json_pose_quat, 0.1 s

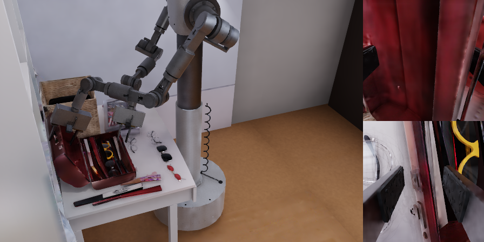R 417 114 62, 39 35 -85, 92 -7 40, 41. L 716 254 220, 51 4 -86, 86 8 51, 94. Base. Camera 548 1780 1303, -22 -79 -56, -96 27 0
{"right": {"position": [0.417, 0.114, 0.062], "rotation": [0.018, 0.677, 0.683, 0.273], "gripper": 0.041}, "left": {"position": [0.716, 0.254, 0.220], "rotation": [0.178, 0.652, 0.711, 0.194], "gripper": 0.094}, "base": [0.000, 0.000, 0.000]}

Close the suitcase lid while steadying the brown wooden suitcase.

{"right": {"position": [0.417, 0.118, 0.061], "rotation": [0.018, 0.674, 0.685, 0.274], "gripper": 0.034}, "left": {"position": [0.718, 0.255, 0.216]}}
